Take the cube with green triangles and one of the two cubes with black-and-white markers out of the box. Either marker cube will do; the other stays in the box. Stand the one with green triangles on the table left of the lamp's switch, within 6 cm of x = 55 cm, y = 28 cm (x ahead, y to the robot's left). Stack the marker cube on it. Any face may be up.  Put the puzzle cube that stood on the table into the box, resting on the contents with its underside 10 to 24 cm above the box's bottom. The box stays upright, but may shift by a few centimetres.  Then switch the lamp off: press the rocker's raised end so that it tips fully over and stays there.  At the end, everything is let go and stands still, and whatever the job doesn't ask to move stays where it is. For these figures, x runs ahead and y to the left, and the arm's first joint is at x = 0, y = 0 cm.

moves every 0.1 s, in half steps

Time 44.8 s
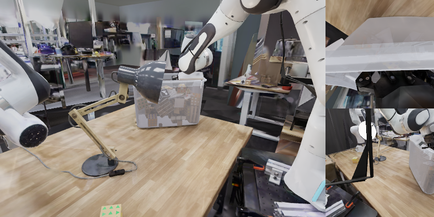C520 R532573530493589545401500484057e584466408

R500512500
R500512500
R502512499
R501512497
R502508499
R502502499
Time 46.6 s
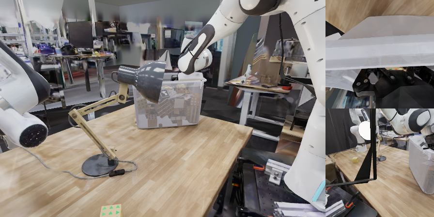C520 R532574531492589545401500483078e584467409

R503496492
R503498492
R502500493
R502502493
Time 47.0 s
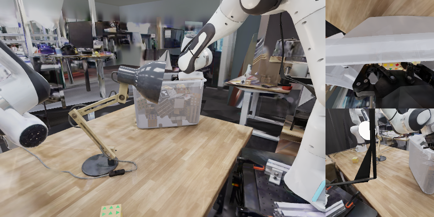C520 R532573531493589545401500483078e584466409

R502502493
R500502496
hold
hold
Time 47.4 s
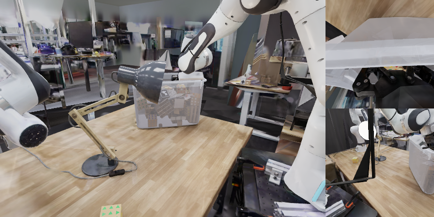C520 R532574530493589544401500483078e584466408

hold
R503478490495496498500
R503458480490492495500
R492430462481484490500
R476406449474476488500
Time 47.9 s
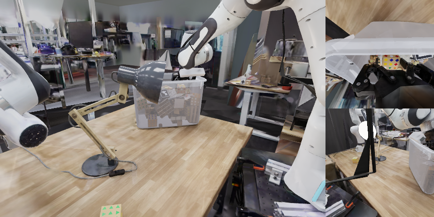C520 R533569526496592539402504479078e586463406

R444420455472474489500
R419444467473476491500
R405474481476478492500
R399502494478482493500
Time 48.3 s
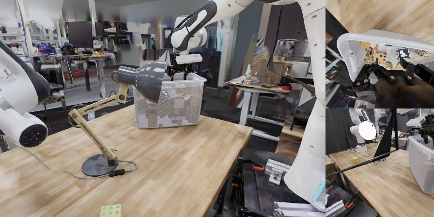C520 R525557517499596527406508466078e587461403

R401518505481484494500
R409526515483486496500
R417526519486488497500
R427524521487492501500
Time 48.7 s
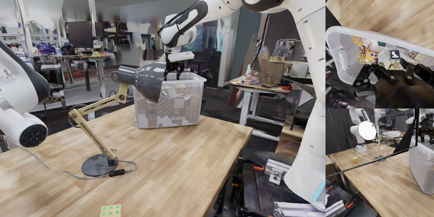C520 R515558515502598519409510459078e582466407

R435520520490494502500
R443518518490494502500
R449516517493494503500
R452516514493496503500
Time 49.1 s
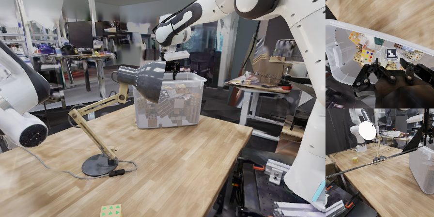C520 R511558516504599516411511456078e579471410

R454518513493496503500
R455518511493496503500
R457520512493496505500
R462520512493498505500
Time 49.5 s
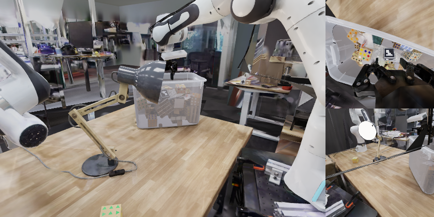C520 R508558515505599515412511454078e577473411

R469520514494500507500
R473518514496500506500
R475518514496500506500
R476518511496500506500
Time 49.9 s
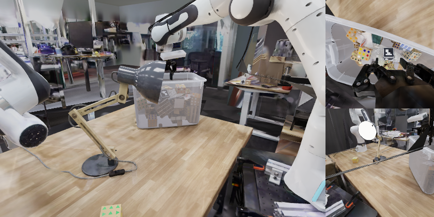C520 R507558515505599514412511454078e576475412

R478518510496500506500
R481516512498500505500
R485510512
R491500510
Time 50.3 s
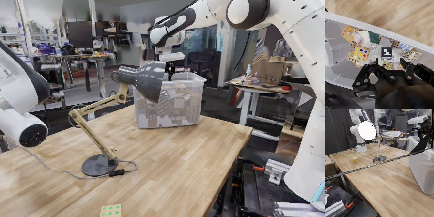C520 R504561516503599513412509454078e575477413

R496494506
R500492500
R501494497
R502498495
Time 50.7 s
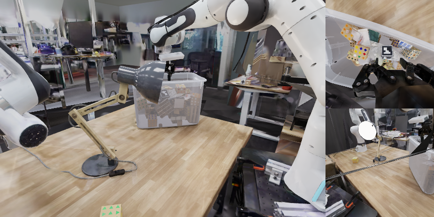C520 R504560518502599513411508454078e575478414

R502500495
R504500494
R505500496
R505500496
R505500496
R505500496
R505500496
R503500497
R503498497
R503498497
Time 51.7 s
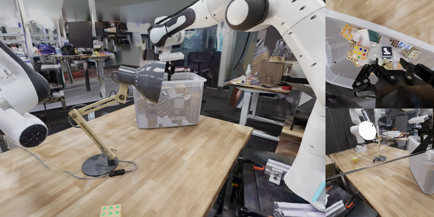C520 R504561517503599513411508454078e575478414

R501496497
R502496499
hold
hold
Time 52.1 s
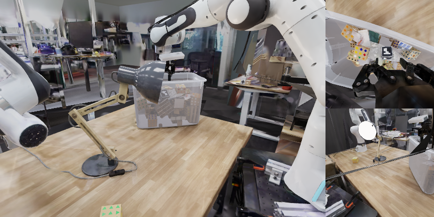C520 R504560517503599513411508454078e575478414

hold
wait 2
R500520504
R498536507
R498558511
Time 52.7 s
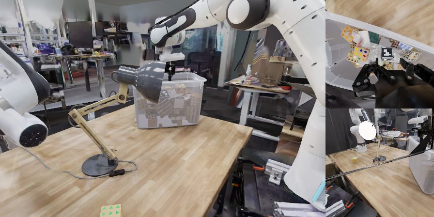C520 R505562516503599512411508454078e575478414

R498570516
R494562519
R493560522
R493552522
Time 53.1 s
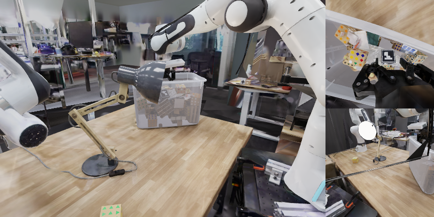C520 R505570516504599511412508454078e575480415

R494548524
R493544522
R493532522
R493528520
